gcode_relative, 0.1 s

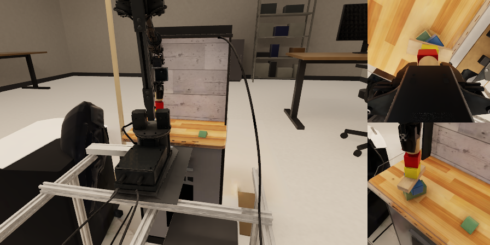R 237 48 159, 0 0 -100, -89 -46 0, 28. Camera -522 -177 341, 92 16 -35, 17 -99 -1

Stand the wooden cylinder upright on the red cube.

G91 G1 X-0.2 Y-0.1 Z-1.8 A0.0 B0.0 C0.0 S16.5
